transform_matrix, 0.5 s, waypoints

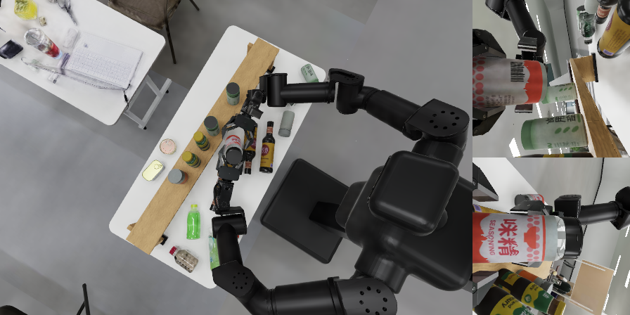R 498 20 205, -8 95 -29, 94 17 29, 90. L 487 39 239, 33 -94 7, 93 34 17, 62. Camera 397 176 1124, 7 -12 -99, -86 -51 0
right matrix: -0.322 0.943 -0.083 0.498 0.246 0.169 0.955 0.020 0.914 0.287 -0.286 0.205; gripper: 0.090
left matrix: 0.189 0.925 0.330 0.487 -0.011 0.338 -0.941 0.039 -0.982 0.174 0.074 0.239; gripper: 0.062

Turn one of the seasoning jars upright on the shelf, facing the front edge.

right matrix: -0.323 0.944 -0.067 0.499 0.241 0.151 0.959 0.033 0.915 0.294 -0.276 0.201; gripper: 0.050
left matrix: 0.189 0.925 0.330 0.487 -0.011 0.338 -0.941 0.038 -0.982 0.174 0.074 0.240; gripper: 0.041
